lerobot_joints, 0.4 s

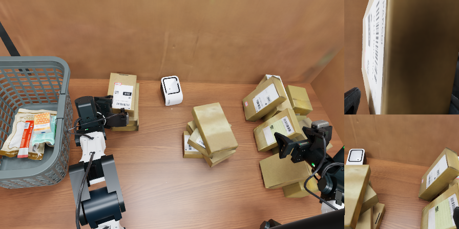R joints -31 49 54 -34 -40 -17, 284 -294 320, 92 17 -35, 18 -98 0, 103. L joints 15 106 65 8 29 98, 506 291 146, 83 -30 -47, -50 -1 -87, 69. Camera -17 198 921, 52 -16 -84, -9 -99 13
{"right_j1.pos": -31.2, "right_j2.pos": 48.6, "right_j3.pos": 54.3, "right_j4.pos": -33.9, "right_j5.pos": -39.8, "right_j6.pos": -17.3, "right_grip.pos": 99, "left_j1.pos": 15.0, "left_j2.pos": 106.2, "left_j3.pos": 64.6, "left_j4.pos": 7.8, "left_j5.pos": 29.1, "left_j6.pos": 97.8, "left_grip.pos": 67}

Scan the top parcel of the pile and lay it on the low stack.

{"right_j1.pos": -31.3, "right_j2.pos": 48.6, "right_j3.pos": 54.3, "right_j4.pos": -34.0, "right_j5.pos": -39.8, "right_j6.pos": -17.3, "right_grip.pos": 99, "left_j1.pos": 15.9, "left_j2.pos": 96.2, "left_j3.pos": 53.3, "left_j4.pos": 8.7, "left_j5.pos": 29.4, "left_j6.pos": 100.3, "left_grip.pos": 68}
